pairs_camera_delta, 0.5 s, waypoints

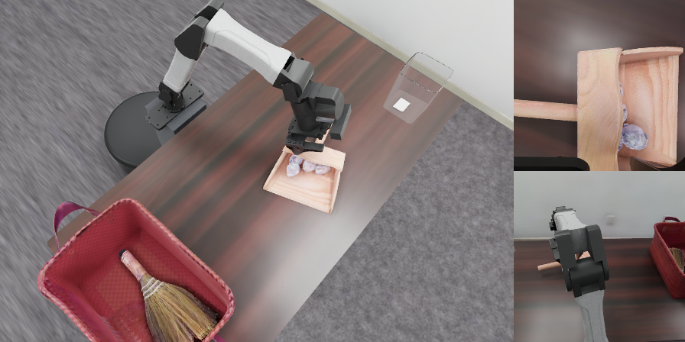R 120 -83 1015, 30 52 80, -37 83 -41, 74. Camera 959, 1 -45 -89

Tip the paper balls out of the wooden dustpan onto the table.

position x=+4 y=+2 z=-5 rotation rx=-0.5 ry=+1.8 rz=+0.2 grip=+1
